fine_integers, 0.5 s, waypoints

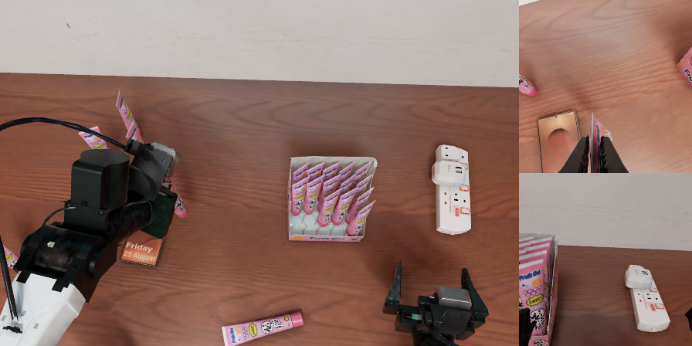R 242 -267 196, 99 -12 -6, -11 -98 15, 96. L 356 167 236, 66 -24 -72, -37 -93 -2, 6. Camera 75 -4 878, 44 2 -90, 4 -100 0
24204,-26743,19589,21629,313,20129,9560,35600,16674,23649,27489,-5424,11272,574

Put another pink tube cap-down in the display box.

24207,-26723,19592,21626,319,20150,9560,33257,-3669,23346,23429,-12671,9586,0
